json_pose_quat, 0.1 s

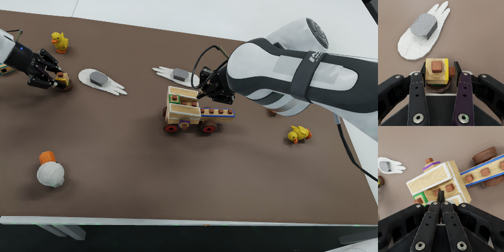R 460 -123 165, 22 45 -87, -37 -78 -50, 0. L 570 312 39, 4 -71 -71, -100 -6 0, 43. Camera 8 11 714, 52 -15 -84, -2 -99 16
{"right": {"position": [0.460, -0.123, 0.165], "rotation": [0.252, -0.942, 0.212, -0.057], "gripper": 0.000}, "left": {"position": [0.570, 0.312, 0.039], "rotation": [0.263, 0.673, -0.632, 0.279], "gripper": 0.043}}

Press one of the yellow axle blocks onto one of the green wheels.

{"left": {"position": [0.570, 0.312, 0.042], "rotation": [0.264, 0.672, -0.633, 0.278], "gripper": 0.003}}
